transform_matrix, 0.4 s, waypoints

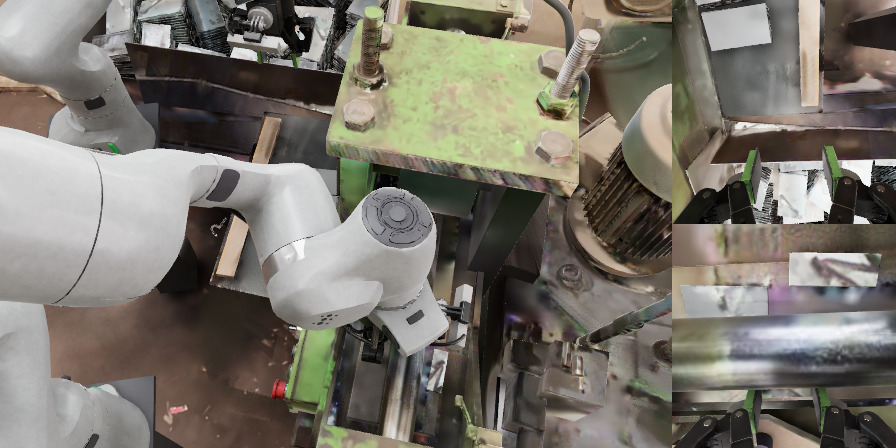R 444 -234 171, 1 0 -100, -34 -94 0, 48. L 352 284 223, 1 0 -100, -95 32 -1, 59. Camera 347 -490 974, 7 48 -87, 99 -14 0
right matrix: 0.941 -0.340 0.010 0.444 -0.340 -0.941 0.000 -0.234 0.009 -0.003 -1.000 0.171; gripper: 0.048
left matrix: -0.319 -0.948 0.007 0.352 -0.948 0.319 -0.001 0.284 -0.001 -0.007 -1.000 0.223; gripper: 0.059

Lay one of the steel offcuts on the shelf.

right matrix: 0.941 -0.339 0.000 0.436 -0.339 -0.941 -0.001 -0.239 0.000 0.001 -1.000 0.206; gripper: 0.007
left matrix: -0.317 -0.948 0.009 0.353 -0.948 0.317 -0.002 0.284 -0.001 -0.009 -1.000 0.224; gripper: 0.060
